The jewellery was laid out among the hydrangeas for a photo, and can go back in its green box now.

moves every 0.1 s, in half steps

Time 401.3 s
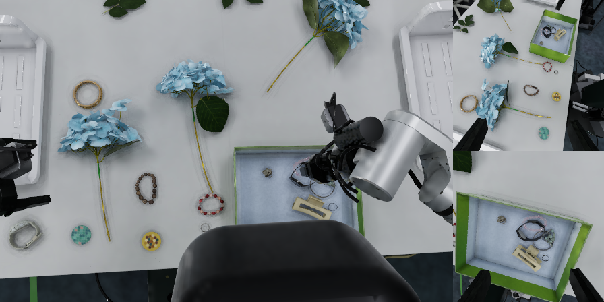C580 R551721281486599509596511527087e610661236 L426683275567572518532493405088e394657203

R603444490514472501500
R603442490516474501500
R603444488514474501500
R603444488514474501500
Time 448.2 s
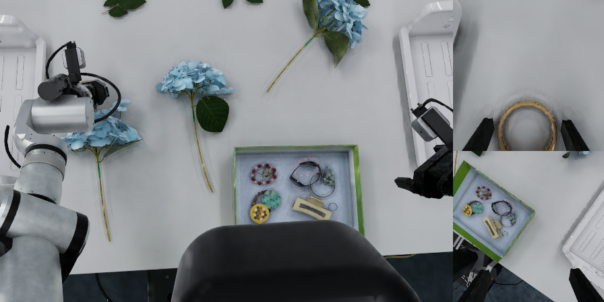C580 R588699277476595521579506562087e631626208 L418759335492587549599500516069e433665252

L500500498500500500477
L500500498500500500487
L496500498500500502487
L496500498500500502487
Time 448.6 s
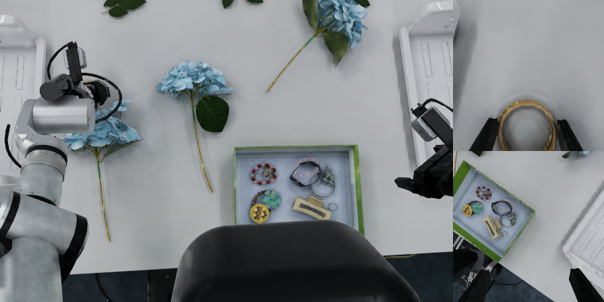C580 R588699277476595521579506562087e631626208 L419759334492587549599500516064e432666251

L498466502
L498452500
L498416504
L531412480498518500490
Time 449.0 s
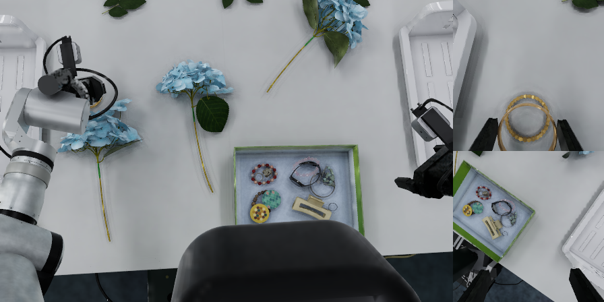C580 R588699277476595521579506562087e631626208 L419748333493588547599500515064e421667244

L564406471500534502490
L578416458500540502490
L579416456500542502490
L544450472500524502490
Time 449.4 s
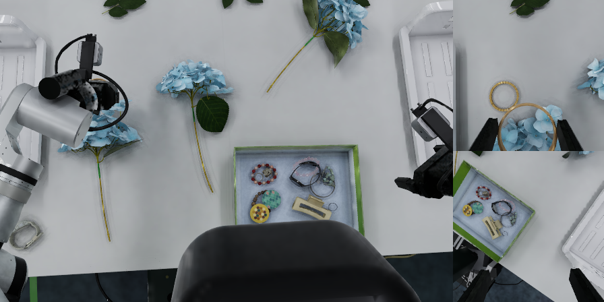C580 R588699277476595521579506562087e631626208 L433731326504588547599501489064e411665236

L514482493502508500490
hold
hold
hold
hold
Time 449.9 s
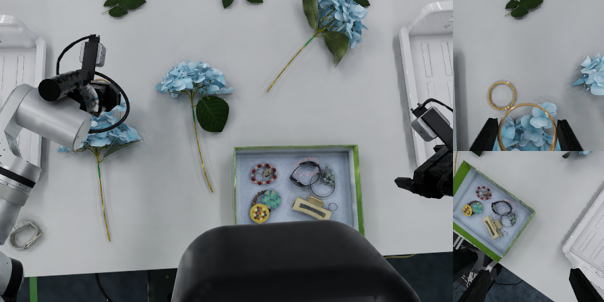C580 R588699277476595521579506562087e631626208 L434730325505588547599501487064e410664235

hold
hold
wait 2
L541502490498512500490e508504504
L640500460492544502490e527514516
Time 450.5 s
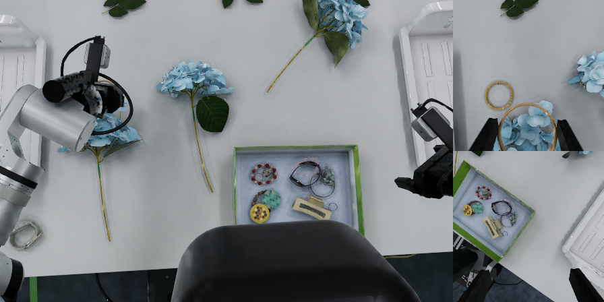C580 R588699277476595521579506562087e631626208 L436730325506588547599502485064e410664235

L753488412488582501490e551522527
L812468361490610497490e566526534
L694474405494570498490e543516520
L662468389498568500490e543514520
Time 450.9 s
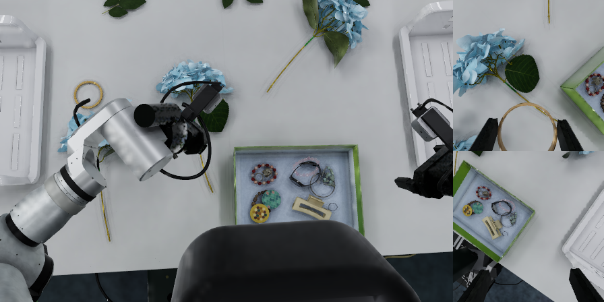C580 R588699277476595521579506562087e631626208 L484727304529591530574499433064e420668240

L660460359500580504490e547512521
L643460370500570496490e543512516
L553482447502528498490e518504507
L511496489
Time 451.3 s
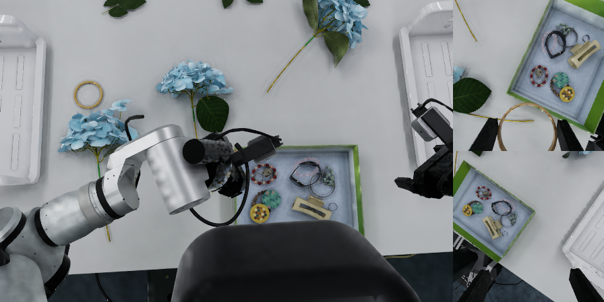C580 R588699277476595521579506562087e631626208 L506721283537591517542500409064e426670243

hold
hold
hold
L508510498e508504500
L526538495498498500490e524514495
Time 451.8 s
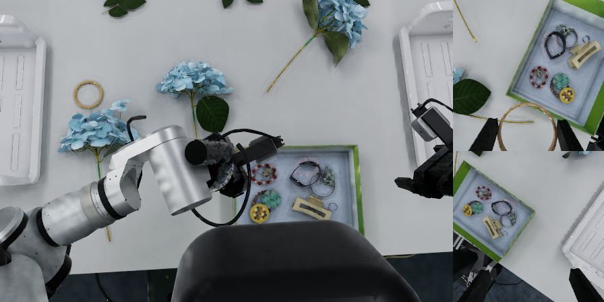C580 R588699277476595521579506562087e631626208 L507721283537591517541500409064e427670243

L547576487496494498490e545528486
L564604471494494498490e561538477
L573618456e572540472
L575614446498502502490e578536468
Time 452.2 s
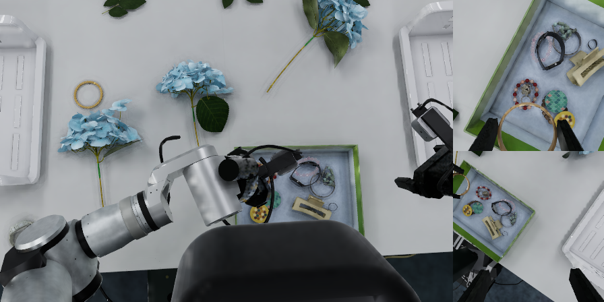C580 R588699277476595521579506562087e631626208 L521742279538591517544499410064e439677238

L569600440500504502490e572528468
L557578445500506502490e560520473
L536548462e539512484
L513520483e516504493
